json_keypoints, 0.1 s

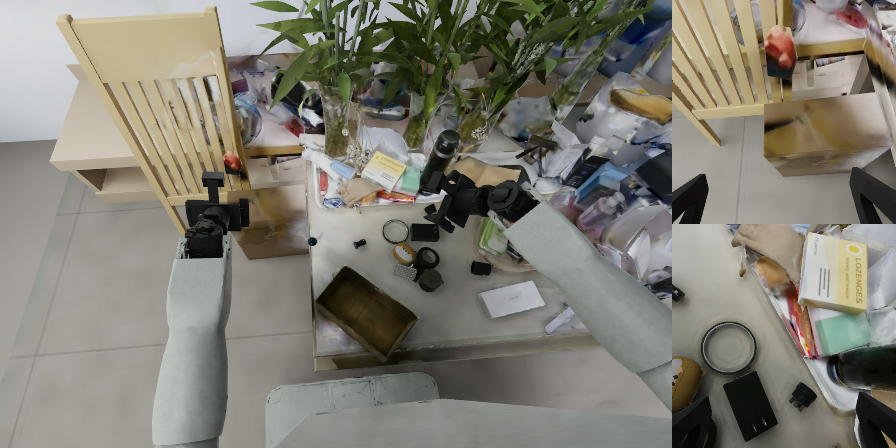R 557 -240 605, 50 40 -77, 82 -50 27, 89. L 596 288 611, 78 8 -62, -1 -99 -14, 89. Base. Head -6 63. Camera 162 52 1324, 44 -5 -90, -10 -100 1
{"right": {"points": [497.0, -287.4, 697.4, 511.9, -212.2, 590.2, 601.5, -267.1, 619.6]}, "left": {"points": [502.1, 278.1, 685.5, 595.1, 233.5, 603.3, 596.4, 341.8, 618.8]}, "base": [0.0, 0.0, 0.000], "head": [-0.102, 1.107]}

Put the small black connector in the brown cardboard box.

{"right": {"points": [504.6, -288.2, 705.6, 496.9, -220.8, 592.7, 598.2, -249.5, 621.3]}, "left": {"points": [502.1, 278.0, 685.4, 595.1, 233.5, 603.3, 596.4, 341.8, 618.8]}, "base": [-0.1, -0.1, 0.000]}
